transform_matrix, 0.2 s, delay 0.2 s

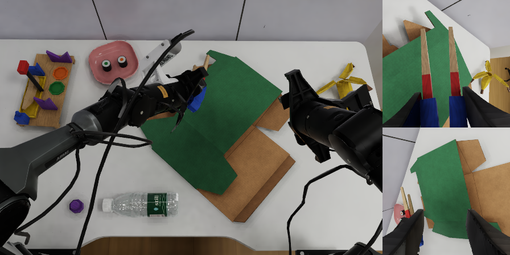R 276 -192 280, 57 12 -82, -72 -41 -56, 46. L 379 -10 180, 53 -52 -67, 21 -69 70, 46. Camera -5 2 856, 39 -1 -92, 0 -100 1
right matrix: 0.398 -0.722 0.565 0.276 -0.906 -0.408 0.117 -0.192 0.146 -0.559 -0.817 0.280; gripper: 0.046
left matrix: 0.820 0.207 0.533 0.379 0.510 -0.687 -0.518 -0.010 0.260 0.696 -0.669 0.180; gripper: 0.046

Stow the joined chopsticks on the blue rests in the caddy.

right matrix: 0.377 -0.715 0.588 0.282 -0.912 -0.399 0.098 -0.193 0.165 -0.573 -0.803 0.282
left matrix: 0.861 0.132 0.492 0.411 0.355 -0.848 -0.394 0.033 0.365 0.514 -0.776 0.158; gripper: 0.044
